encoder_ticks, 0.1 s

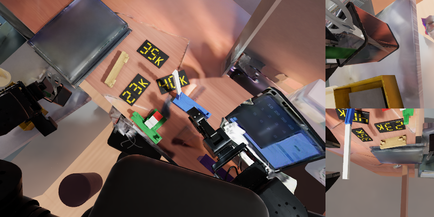R joints -34 -66 97 -144 58 34 1, 286 -20 217, 59 76 -27, 13 24 96, 38. L joints -39 98 -103 -124 -60 30 -42, 241 524 62, 37 39 -84, -75 66 -2, 29. Camera 154 28 853, 19 6 -98, 31 -95 0
1664,1296,3157,413,2711,2432,2063,38,1606,3166,877,638,1365,2395,1574,29

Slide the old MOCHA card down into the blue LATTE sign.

1664,1296,3157,413,2711,2432,2063,38,1602,3184,885,623,1366,2381,1569,30
